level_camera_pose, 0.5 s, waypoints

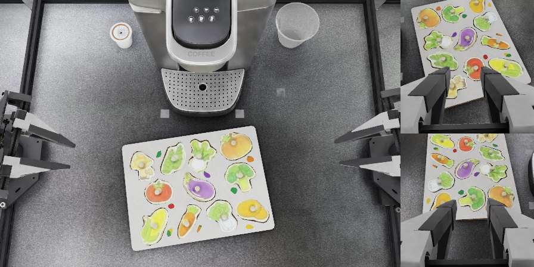R 218 551 114, -87 48 -9, -10 -1 99, 28. L -218 551 109, 87 48 -11, -12 -1 -99, 28. Camera 792, -1 97 25, 100 1 0
R554638278413548491490499599028 L445638277587548489488499401028

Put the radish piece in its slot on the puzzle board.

done
